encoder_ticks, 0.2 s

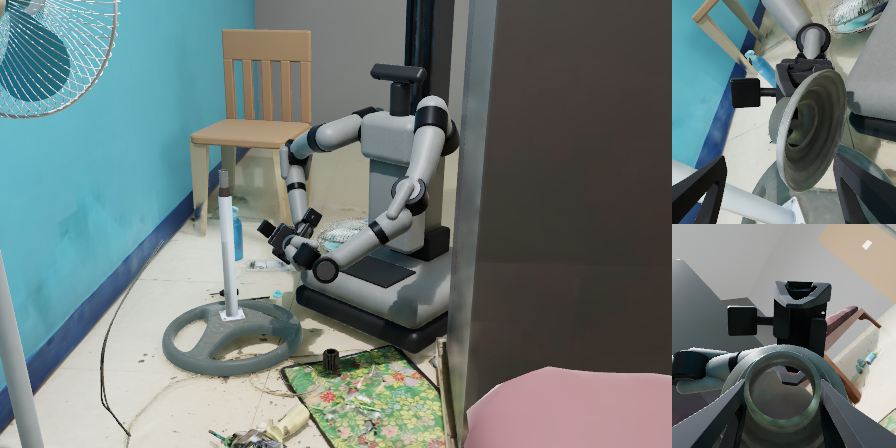R joints 12 74 -49 -118 98 -40 -69, 310 -137 317, 60 64 48, 71 -15 -69, 45. L joints -46 13 -66 -51 36 -69 -83, 359 -91 345, -60 -76 -25, -52 61 -59, 69. Camera 1560 1132 1021, -71 -62 -34, -66 75 0
2181,2895,1489,700,3161,1589,1263,45,1529,2196,1296,1471,2459,1263,1102,69

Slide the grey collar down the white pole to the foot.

2181,2895,1489,701,3161,1589,1263,0,1528,2207,1300,1473,2464,1264,1100,70
